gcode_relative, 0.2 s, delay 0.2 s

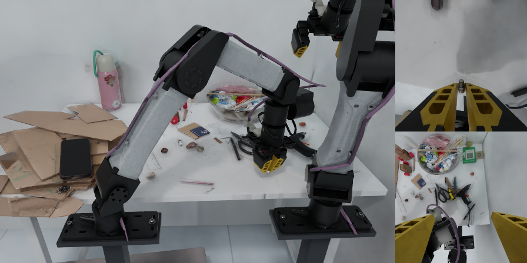R 271 -277 320, 47 0 -88, -2 -100 -1, 94. L 170 -150 38, -1 2 -100, 28 -96 -2, 12. Camera -477 65 509, 88 -4 -48, -4 -100 0

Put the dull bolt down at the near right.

T2 G91 G1 X0.5 Y0.2 Z-6.2 A0.1 B-0.2 C0.1 S0.0
